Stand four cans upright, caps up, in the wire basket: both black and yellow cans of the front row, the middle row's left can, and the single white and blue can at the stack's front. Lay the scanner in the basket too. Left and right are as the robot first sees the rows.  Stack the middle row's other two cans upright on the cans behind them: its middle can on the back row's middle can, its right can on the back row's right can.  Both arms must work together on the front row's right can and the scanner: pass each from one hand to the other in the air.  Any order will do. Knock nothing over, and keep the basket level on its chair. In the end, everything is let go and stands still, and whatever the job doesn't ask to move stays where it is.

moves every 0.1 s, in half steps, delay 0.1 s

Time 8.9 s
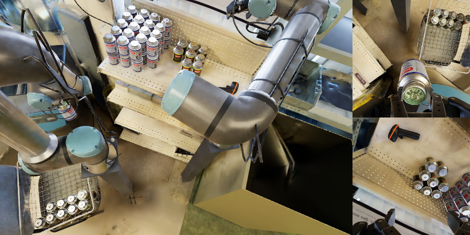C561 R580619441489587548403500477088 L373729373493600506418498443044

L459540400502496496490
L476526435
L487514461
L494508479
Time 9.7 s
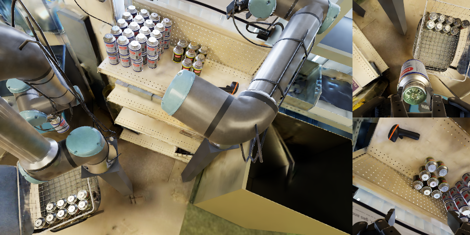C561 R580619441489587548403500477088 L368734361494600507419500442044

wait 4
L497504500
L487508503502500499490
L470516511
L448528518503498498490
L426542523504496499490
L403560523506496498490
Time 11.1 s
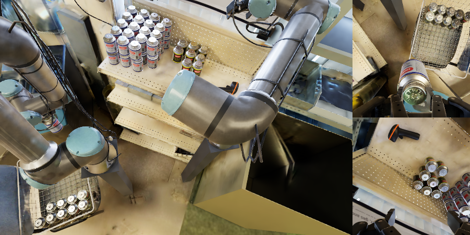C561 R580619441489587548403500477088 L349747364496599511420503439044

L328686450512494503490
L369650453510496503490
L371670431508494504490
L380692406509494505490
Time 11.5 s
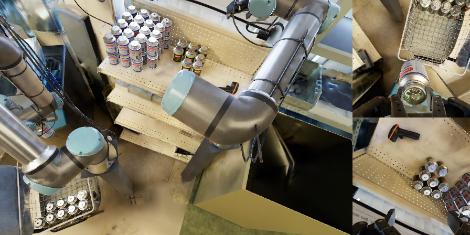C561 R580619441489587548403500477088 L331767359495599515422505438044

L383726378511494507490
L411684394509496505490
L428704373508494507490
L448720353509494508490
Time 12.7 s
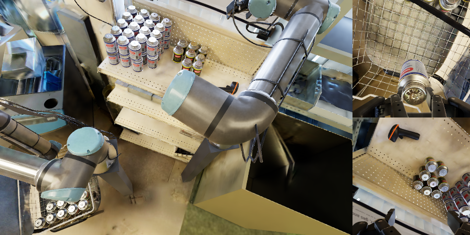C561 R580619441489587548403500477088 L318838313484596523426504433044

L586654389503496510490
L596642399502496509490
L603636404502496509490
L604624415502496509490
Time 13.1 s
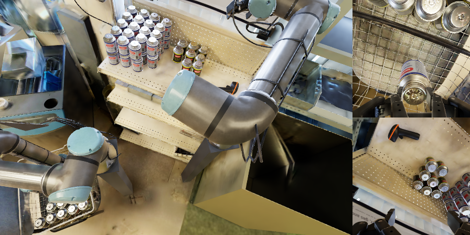C561 R580619441489587548403500477088 L327854300481595524427502432044

L592602433502496509490
L571574451502498506490
L546548471
L526526485
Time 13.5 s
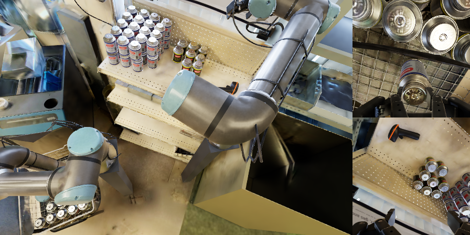C561 R580619441489587548403500477088 L339867292477594525428500431044

L512514493
L505506496
hold
hold
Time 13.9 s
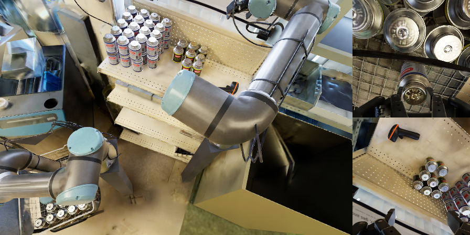C561 R580619441489587548403500477088 L341870290477594525428500431044

hold
hold
L497500500500500500514
L498500501500500500514
L500476503500500500514
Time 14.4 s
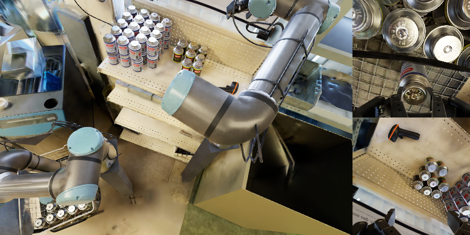C561 R580619441489587548403500477088 L341870290476594525428500431044

L501450504500500500514
L503406520500500500513
L504368535
L512344557497502500500
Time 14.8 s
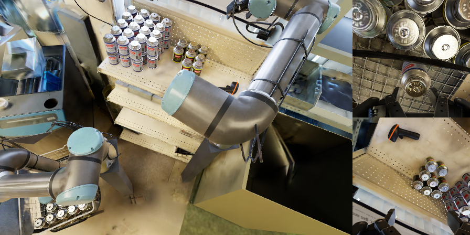C561 R580619441489587548403500477088 L342863291476594525428500431057

L515332574
L514368563
L518370575496504498500
L520370584495506497500
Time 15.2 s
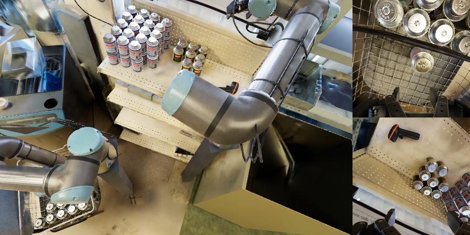C561 R580619441489587548403500477088 L343847298477594524427500431057

L526362601493506495500
L531356613493508495500
L526388591495506497500
L530388596495506497500
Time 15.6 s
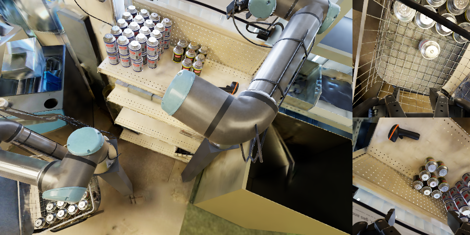C561 R580619441489587548403500477088 L346829311479595523425500434057

L533388604495506497500
L539380617493508495500
L546372629493508495500
L536400601495506497500
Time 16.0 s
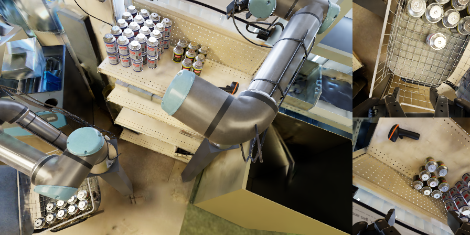C561 R580619441489587548403500477088 L350816324482596521423500436057

L542400605495506497500
L547398608493506498500
L558390619493506498500
L569384629493508498500
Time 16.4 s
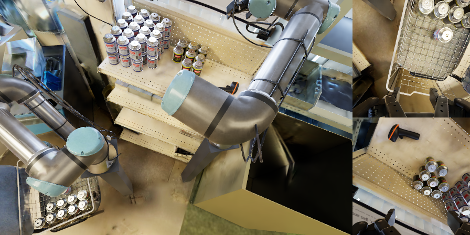C561 R580619441489587548403500477088 L355805335484597519422499438057

L555410599495506497500
L564408600495506497500
L571406600495506497500
L583396608495508497500
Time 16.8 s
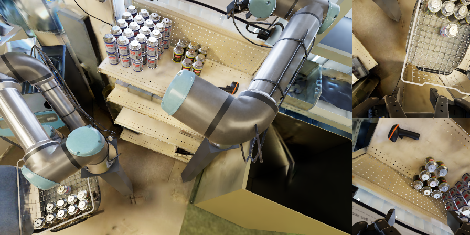C561 R580619441489587548403500477088 L363792350486597517420499440057

L595388614493508495500
L577412587495506497500
L584410587495506497500
L591408586493506498500
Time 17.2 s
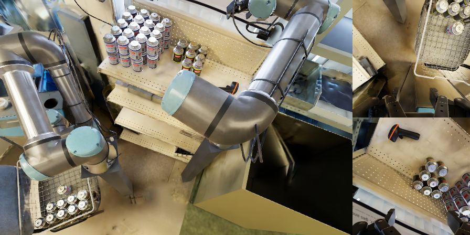C561 R580619441489587548403500477088 L373780363488598516418499442057

L603398592493508498500
L614390596492508496500
L591414573495506497500
L597410568495506497500
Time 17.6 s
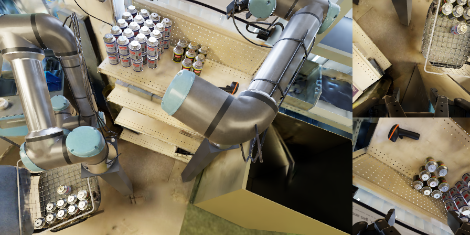C561 R580619441489587548403500477088 L383769373489599513417499445057

L603408566495506497500
L619398570495508497500
L630388571493508495500
L603412554495506497500
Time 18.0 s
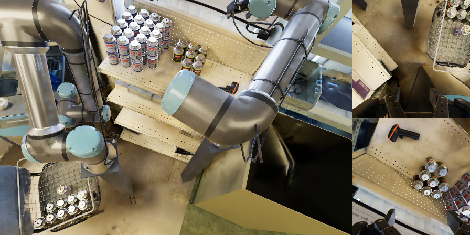C561 R580619441489587548403500477088 L397757383492599511415499447057

L610410549495506497500
L614406548495506497500
L628396547495508497500
L640386548493508498500
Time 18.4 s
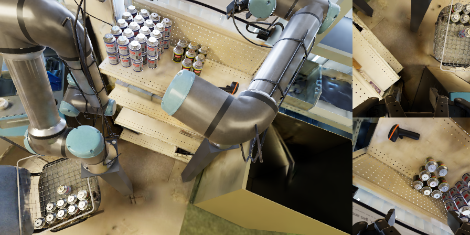C561 R580619441489587548403500477088 L409747388493599509414499449057

L611410535495506497500
L615408529495506497500
L621404527495506497500
L635396526495508497500
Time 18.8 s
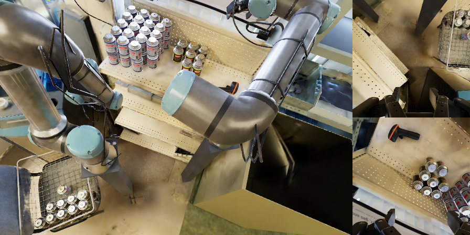C561 R580619441489587548403500477088 L425734394495600507412499452057

L647386524493508495500
L616410515495506497500
L620408510495506497500
L624406509495506497500
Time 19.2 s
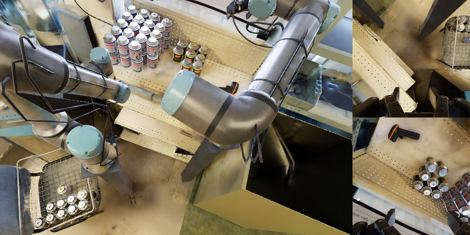C561 R580619441489587548403500477088 L439723396497600505411499454057

L637396506495508497500
L651388504492508496500
L618412501495506497500
L617412497495506497500
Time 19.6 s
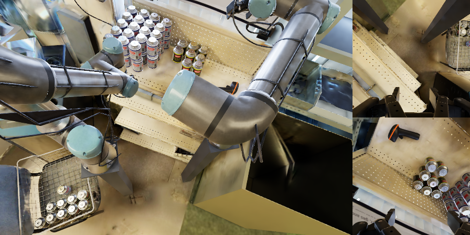C561 R580619441489587548403500477088 L455711398498600503410500457057

L617412494495506497500
L592430494496504498500
L566450494
L538470496
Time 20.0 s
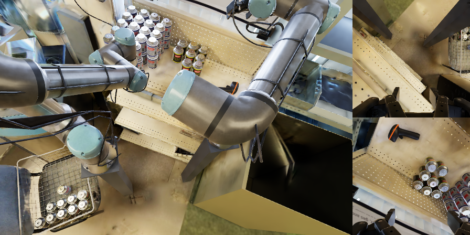C561 R580619441489587548403500477088 L470701397500600500409500459057

L520484497
L509492498
L504496499
hold
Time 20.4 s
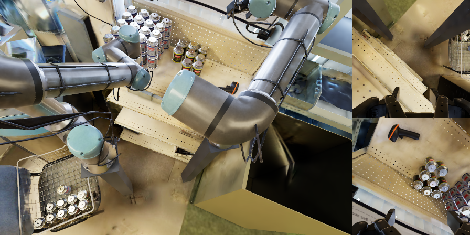C561 R580619441489587548403500477088 L472699397500600500409500459057

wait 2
L509494505
L527486525
L558474554
L592462588
L628452621
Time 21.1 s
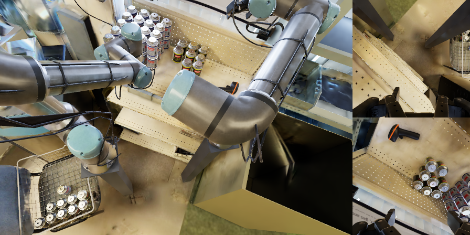C561 R580619441489587548403500477088 L476697401500600500409500459057

L662448650
L688452670
L651466636
L663476642
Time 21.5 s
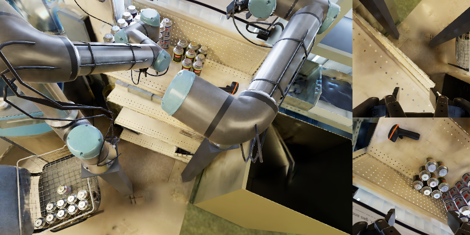C561 R580619441489587548403500477088 L493691416500600500409500459057

L674486646
L688496655
L697506656
L691518645
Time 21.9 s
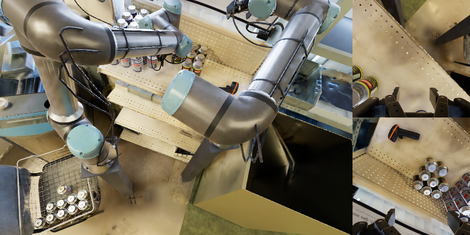C561 R580619441489587548403500477088 L514688434500600500409500459057

L672526627
L643530604
L605528575
L567520546
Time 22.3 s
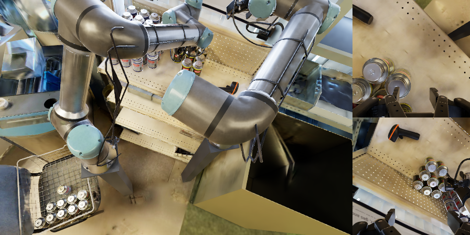C561 R580619441489587548403500477088 L536691451500600500409500459057

L538514526
L520510512
L509506505
L504506502
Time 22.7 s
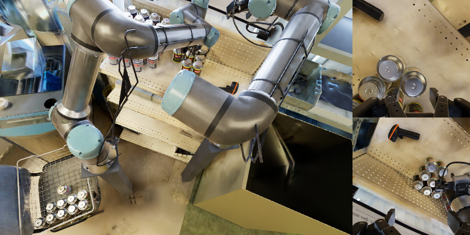C561 R580619441489587548403500477088 L541692455500600500409500459057

L501504502
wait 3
L496514498
L496526498
L496536498
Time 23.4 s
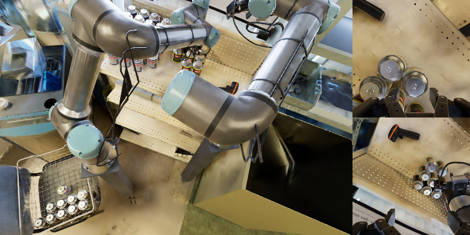C561 R580619441489587548403500477088 L542693455500600500409500459057

L495546497
L495548497
L496540498
L498538497
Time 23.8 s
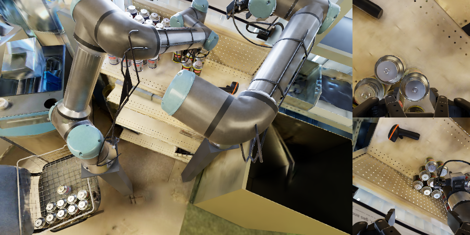C561 R580619441489587548403500477088 L541698454500600500409500459057

L498536497
L499530498
L499522498
L499514498500500500494
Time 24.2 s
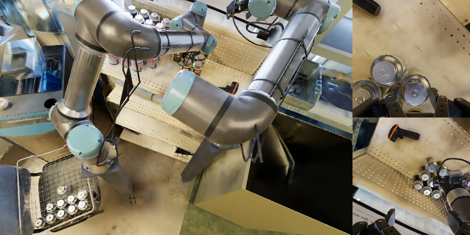C561 R580619441489587548403500477088 L541701454500600500409500459057

L499508498500500500494
L497506500500500500491
L497504500500500500491
L497504500500500500466
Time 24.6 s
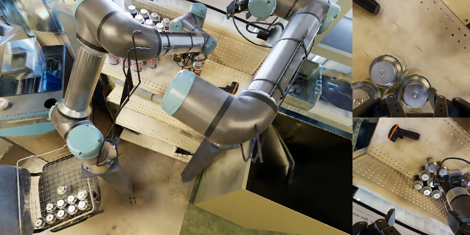C561 R580619441489587548403500477088 L541702454500600500409500459051

L499502498500500500469
L499502498500500500471
L499502498500500500472
L492484493500500500477
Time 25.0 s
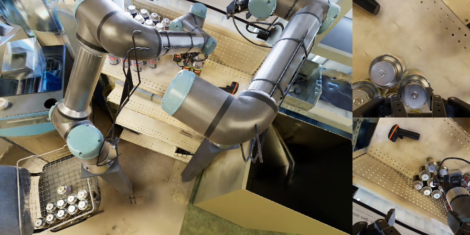C561 R580619441489587548403500477088 L541702454500600500409500459043

L487464487500500500477
L466430463500500500477
L450398443
L430382420
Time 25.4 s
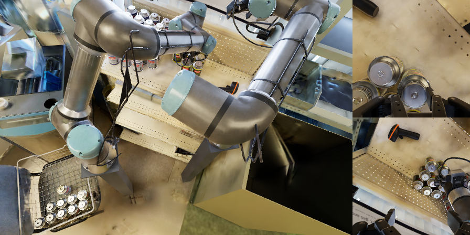C561 R580619441489587548403500477088 L539698452500600500409500459043

L417374405
L432402424
L426404416
L422404411
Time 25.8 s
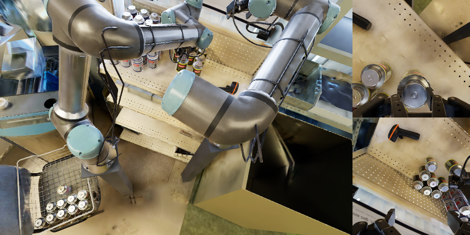C561 R580619441489587548403500477088 L530684442500600500409500459043

L412398398
L403392390
L423416413
L421416409
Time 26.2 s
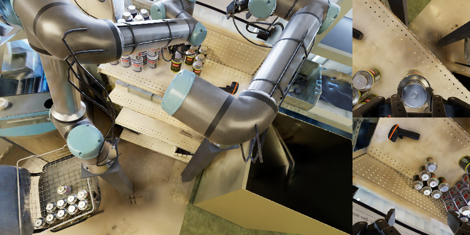C561 R580619441489587548403500477088 L521674432500600500409500459043

L419414406
L408406397
L401400387
L421422409
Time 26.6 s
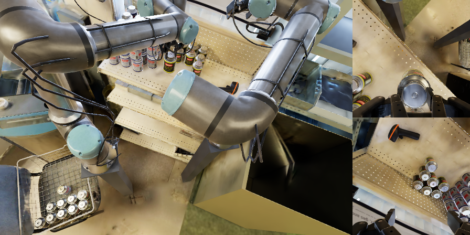C561 R580619441489587548403500477088 L510662419500600500409500459043

L428432419
L435440427
L452454446
L467468462
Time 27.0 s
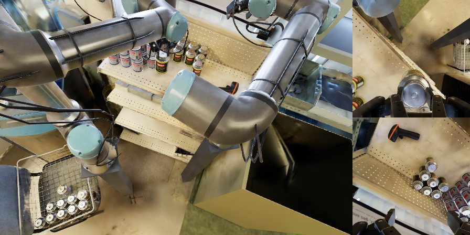C561 R580619441489587548403500477088 L502654409500600500409500459044

L481482479
L490490487
L495494494
L498496497
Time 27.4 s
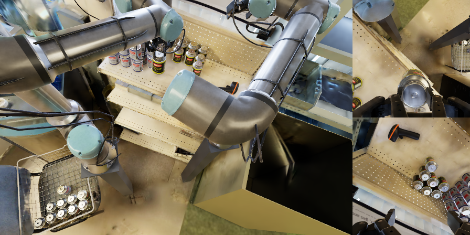C561 R580619441489587548403500477088 L500652407500600500409500459044

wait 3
L491504505
L474520518500498500490
L443544540500494500490
L401574562500490500490
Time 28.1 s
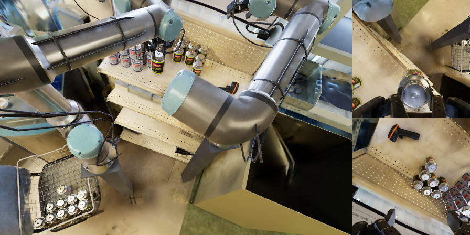C561 R580619441489587548403500477088 L498652408500600500409500459044

L356608583500484500490
L307636591500480500490
L336614573500484500490
L300632566500480500490
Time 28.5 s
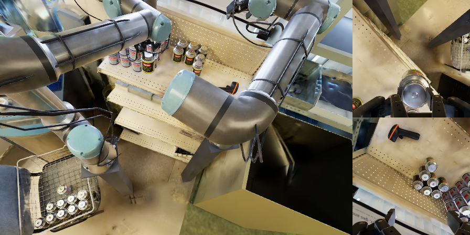C561 R580619441489587548403500477088 L483663416500600500411500454044

L262648550500478500490
L302622534498482501490
L259642514498478501490
L319606503498484501490
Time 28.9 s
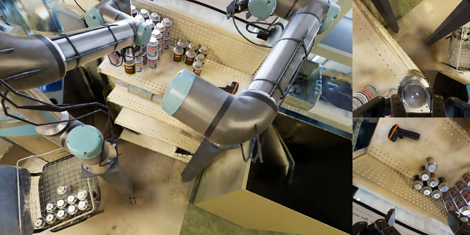C561 R580619441489587548403500477088 L459679423500600500415500447044

L275628479500480500490
L236648446500476500490
L281622448500480500490
L253638410500476500490
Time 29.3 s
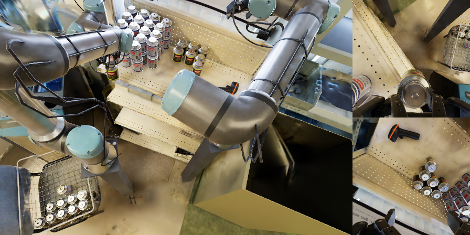C561 R580619441489587548403500477088 L428696421500600500421500439044

L321602425500482500490
L298616386500478500490
L287624347500476500490
L329600367500480500490
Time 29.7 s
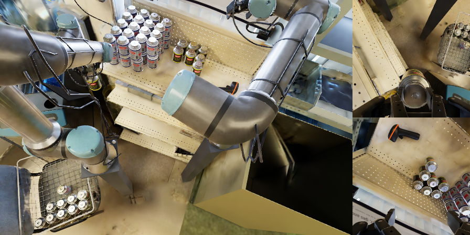C561 R580619441489587548403500477088 L403710410500600500426500432044

L326606334500478500490
L339604311500478500490
L377582345500482500490
L388580329499482498490
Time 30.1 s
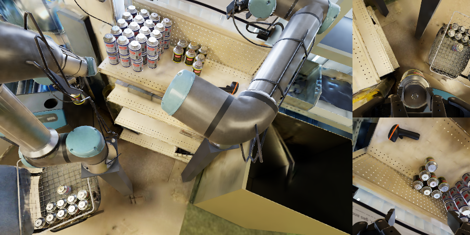C561 R580619441489587548403500477088 L382722390500600500433500426044

L407574327499482498490
L419568327499484498490
L437560343500484500490
L458544375500488500490
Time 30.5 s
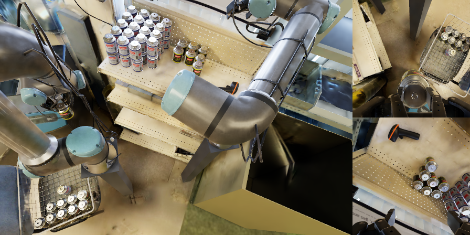C561 R580619441489587548403500477088 L372730373500600500438500422044

L476530417500492500490
L486518450
L495510474
L497506487
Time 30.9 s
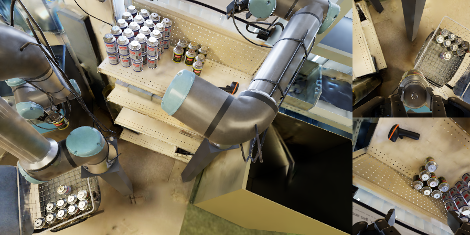C561 R580619441489587548403500477088 L368734362500600500441500420044

L499504493
L499502496
L499502496
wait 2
L496504498
L484510502
L463518508500496500490
